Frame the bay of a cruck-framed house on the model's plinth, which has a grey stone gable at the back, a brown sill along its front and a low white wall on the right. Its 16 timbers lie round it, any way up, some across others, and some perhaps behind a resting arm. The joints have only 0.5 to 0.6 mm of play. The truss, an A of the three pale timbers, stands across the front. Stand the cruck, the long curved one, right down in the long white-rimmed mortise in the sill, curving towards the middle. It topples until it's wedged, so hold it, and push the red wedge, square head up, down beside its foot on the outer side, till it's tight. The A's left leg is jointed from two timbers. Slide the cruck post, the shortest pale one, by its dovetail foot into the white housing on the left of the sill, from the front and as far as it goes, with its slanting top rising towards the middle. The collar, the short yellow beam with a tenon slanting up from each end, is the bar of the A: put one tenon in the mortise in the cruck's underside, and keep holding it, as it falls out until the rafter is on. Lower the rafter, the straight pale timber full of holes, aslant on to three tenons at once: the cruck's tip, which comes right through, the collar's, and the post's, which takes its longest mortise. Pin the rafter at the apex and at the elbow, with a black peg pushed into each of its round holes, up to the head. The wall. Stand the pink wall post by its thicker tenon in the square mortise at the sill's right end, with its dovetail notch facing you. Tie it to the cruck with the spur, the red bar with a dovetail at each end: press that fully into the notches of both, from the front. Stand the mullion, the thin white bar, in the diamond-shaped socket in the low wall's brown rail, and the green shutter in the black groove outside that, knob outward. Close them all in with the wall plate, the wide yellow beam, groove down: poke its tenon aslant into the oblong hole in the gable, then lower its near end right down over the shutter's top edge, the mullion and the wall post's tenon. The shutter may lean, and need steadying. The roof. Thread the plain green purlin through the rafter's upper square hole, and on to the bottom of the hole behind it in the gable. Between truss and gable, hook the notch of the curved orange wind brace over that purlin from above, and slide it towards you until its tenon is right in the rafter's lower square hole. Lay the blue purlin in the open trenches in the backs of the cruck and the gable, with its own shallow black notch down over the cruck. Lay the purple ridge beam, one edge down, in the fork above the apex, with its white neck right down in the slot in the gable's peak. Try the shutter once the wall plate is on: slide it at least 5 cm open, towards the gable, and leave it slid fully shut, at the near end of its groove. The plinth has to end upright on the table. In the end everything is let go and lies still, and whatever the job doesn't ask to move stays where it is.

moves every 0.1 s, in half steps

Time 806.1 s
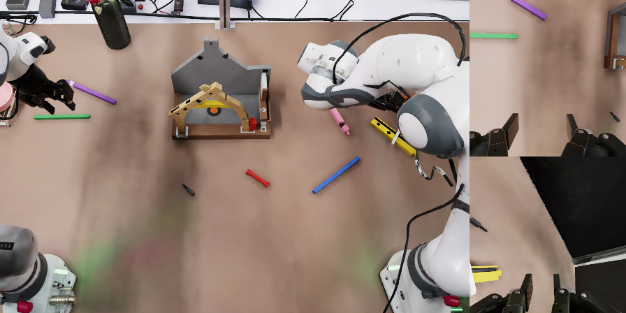C564 R629735409589533467516412455028e599637346 L382720397523597501597477503060e367614284

R551536565538538488500
R550538567536538487500
R549538569536538485500
R546540569534540484500
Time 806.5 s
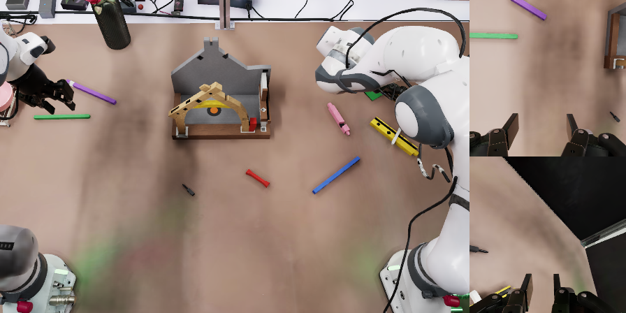C564 R639739415582538457502423436028e601641353 L382720397523597501597477503060e367614284

R545540568534540484500
R543542567532540482500
R541542566532540482500
R539544565532540480500
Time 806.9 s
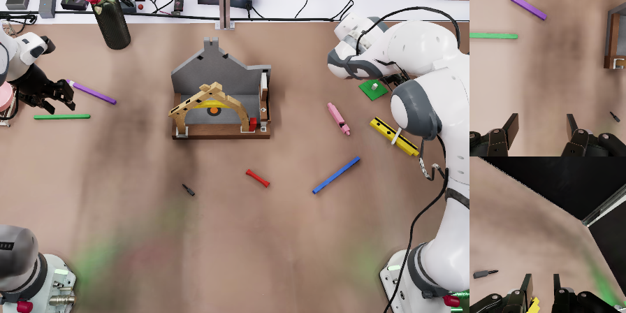C564 R647743421573543447482437425028e603648360 L382720397523597501597477503060e367614284

R536544563530540479500
R533544561528540478500
R530544557527540477500
R526542552525542475500
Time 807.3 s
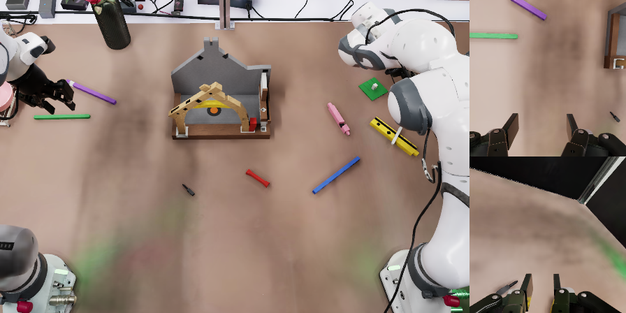C564 R653749428564549440461453421028e607656367 L382720397523597501597477503060e367614284

R524542548524542477500
R522544544522542476500
R519544541520542475500
R516544534519542474500
